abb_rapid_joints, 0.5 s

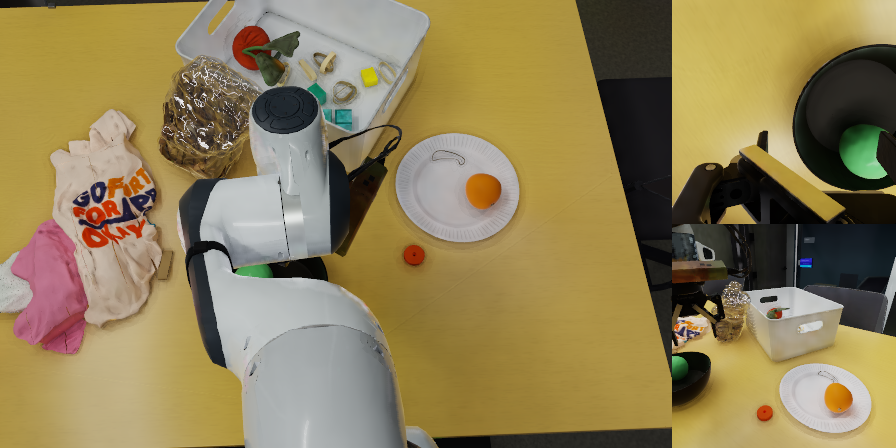R joints 2 -30 -2 -157 0 127 -56, 360 0 148, 0 0 -100, -83 56 0, 80. Camera -2 -5 1014, 40 -5 -92, -14 -99 0
MoveAbsJ [1.9,-30.3,-2.0,-156.8,-0.2,127.5,-56.4], vmax, fine, tool0;
g_MoveTo 80.3;

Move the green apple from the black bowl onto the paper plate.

MoveAbsJ [12.0,-34.5,3.8,-159.1,3.4,125.6,-58.6], vmax, fine, tool0;
g_MoveTo 80.5;
